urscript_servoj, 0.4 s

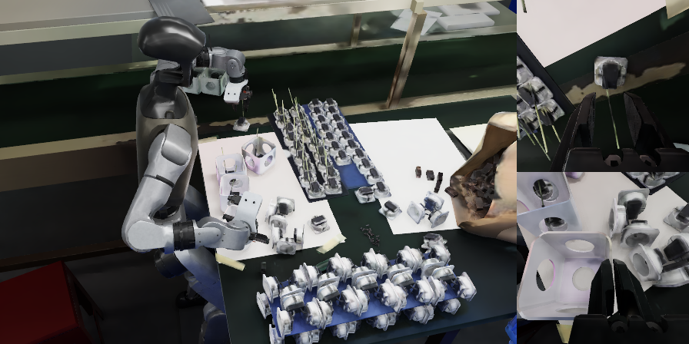R joints 28 -49 -18 -29 22 18 57, 166 -182 65, 41 65 -64, 84 -54 -1, 2. L joints -17 82 -12 11 11 -29 -77, 223 309 68, 8 -7 -99, -91 41 -10, 29. Camera 21 -893 933, 16 71 -69, 98 -21 1
servoj([0.4964, -0.8621, -0.3156, -0.4999, 0.3789, 0.3084, 0.9922]) # right
rq_move(248) # right
servoj([-0.3011, 1.4353, -0.2111, 0.1955, 0.1865, -0.5143, -1.3358]) # left
rq_move(164) # left

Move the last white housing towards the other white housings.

servoj([0.4905, -1.0303, -0.5508, -0.6268, 0.5763, 0.4689, 1.1240]) # right
rq_move(255) # right
rq_move(167) # left
